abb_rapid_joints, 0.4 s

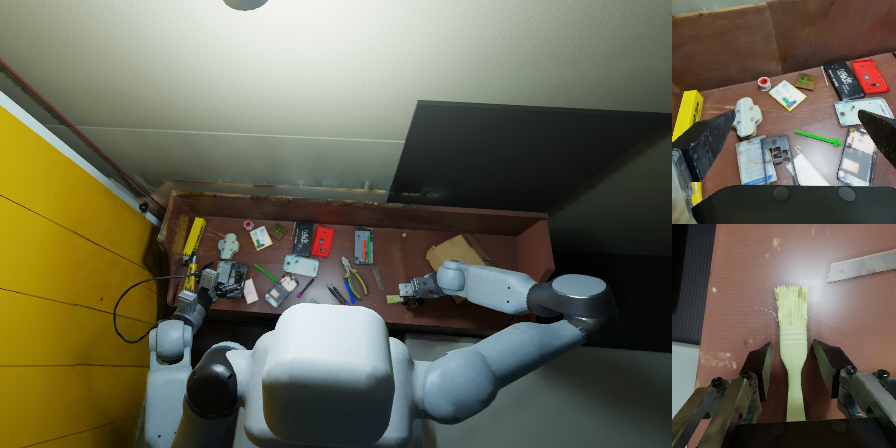R joints 31 29 -117 107 27 -8 -26, 272 -233 12, -6 34 -94, 98 18 0, 39. L joints 122 -72 -73 -136 -25 29 32, 298 341 218, 79 -20 -59, -25 -97 -2, 101. Camera 35 -7 1331, 36 2 -93, 6 -100 0
T_ROB_R: MoveAbsJ [30.5,28.6,-117.0,107.1,26.6,-7.7,-25.8], vmax, fine, tool0;
T_ROB_R: g_MoveTo 39.2;
T_ROB_L: MoveAbsJ [121.5,-71.6,-72.9,-135.7,-25.4,29.3,31.7], vmax, fine, tool0;
T_ROB_L: g_MoveTo 101.4;

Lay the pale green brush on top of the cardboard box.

T_ROB_R: g_MoveTo 12.6;
